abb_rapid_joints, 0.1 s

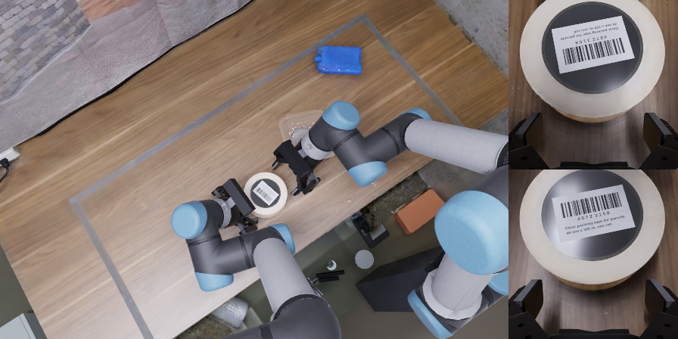R joints -182 -72 126 -143 -60 -93, 467 -12 45, 0 50 -87, 100 0 0, 79. L joints -198 -70 129 -159 -118 70, 465 120 42, 0 -49 -87, -100 0 0, 79. Camera 238 248 1252, 24 -16 -96, -57 -82 0
T_ROB_R: MoveAbsJ [-182.3,-71.7,126.1,-143.1,-60.1,-93.0], vmax, fine, tool0;
T_ROB_R: g_MoveTo 78.7;
T_ROB_L: MoveAbsJ [-197.6,-69.6,129.1,-159.0,-118.4,69.8], vmax, fine, tool0;
T_ROB_L: g_MoveTo 79.0;

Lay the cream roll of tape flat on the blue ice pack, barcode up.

T_ROB_R: MoveAbsJ [-182.2,-70.7,126.4,-144.2,-60.0,-92.8], vmax, fine, tool0;
T_ROB_R: g_MoveTo 79.0;
T_ROB_L: MoveAbsJ [-197.7,-68.8,129.2,-160.2,-118.2,69.6], vmax, fine, tool0;
